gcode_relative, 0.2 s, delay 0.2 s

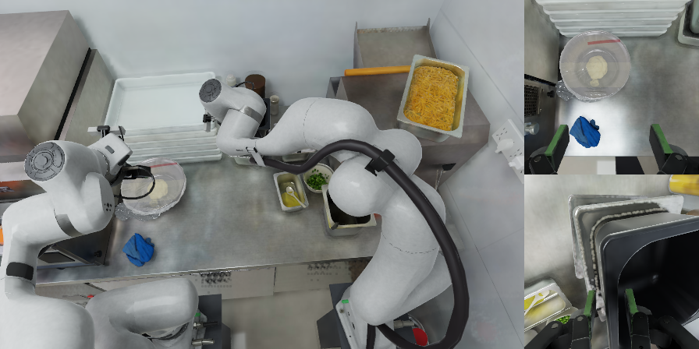R 599 39 256, 34 -24 -91, 92 -10 38, 37. L 345 376 395, 47 1 -89, 0 -100 -1, 91. Camera -123 23 1099, 53 -3 -85, -8 -100 -2

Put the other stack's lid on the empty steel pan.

T1 G91 G1 X-11.3 Y-12.6 Z22.5 A1.4 B0.1 C-3.5 S36.2
